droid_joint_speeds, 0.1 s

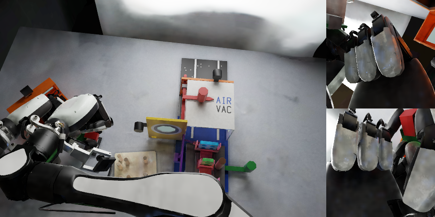R joints -15 -151 105 -75 -89 10, 335 223 92, 1 20 -98, -100 5 -1, 17, tips 47 92 66, 49 49 71, 28 75 5, 41 72 -10, 52 72 -28. L joints 98 -51 61 -23 -79 -7, 340 261 108, 14 -99 0, 98 14 -17, 0, tips 36 -84 68, 37 -57 70, 22 -73 10, 36 -72 -4, 50 -71 -18. Camera 163 20 731, 40 9 -91, 21 -98 0

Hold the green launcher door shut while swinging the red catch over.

[0.00, -0.02, 0.03, 0.00, 0.00, -0.01, 0.63, -0.001, 0.029, 0.009, 0.001, -0.027, 0.010, 0.000, 0.000, 0.000, 0.000, 0.000, 0.000, 0.000, 0.000, 0.000, 0.01, -0.06, 0.07, -0.02, -0.18, -0.02, 1.00, 0.000, 0.000, 0.000, 0.000, 0.000, 0.000, 0.000, 0.000, 0.000, 0.000, 0.000, 0.000, 0.000, 0.000, 0.000]
